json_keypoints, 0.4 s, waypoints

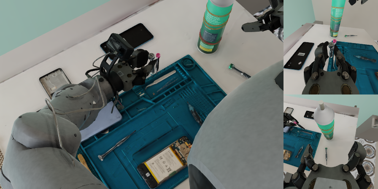R 352 -352 198, 78 20 -59, 24 -97 0, 121. L 443 -84 101, 9 -99 -12, -99 -10 8, 16. Camera 29 236 858, 39 -28 -88, -58 -82 0
{"right": {"points": [258.2, -376.2, 268.5, 335.1, -284.0, 198.2, 369.5, -420.4, 197.8]}, "left": {"points": [432.1, 34.2, 115.9, 425.1, -86.2, 102.9, 460.6, -82.6, 99.9]}}

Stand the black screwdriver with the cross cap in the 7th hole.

{"left": {"points": [427.0, 38.5, 110.0, 427.5, -81.0, 95.1, 447.7, -78.9, 93.5]}}
